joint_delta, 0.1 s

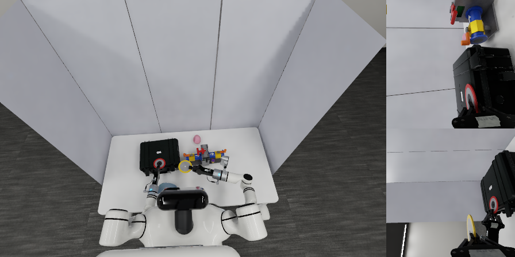R joints 12 115 -88 -51 117 80 -28, 336 -27 283, 29 96 0, 1 0 -100, 3. L joints -8 -116 156 47 102 -59 -61, 408 186 138, 98 -11 -17, -17 2 -98, 9. Camera -125 -44 1376, 56 -1 -83, -4 -100 -2

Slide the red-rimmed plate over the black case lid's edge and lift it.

R500500500500500500500497 L508512497527496506514491
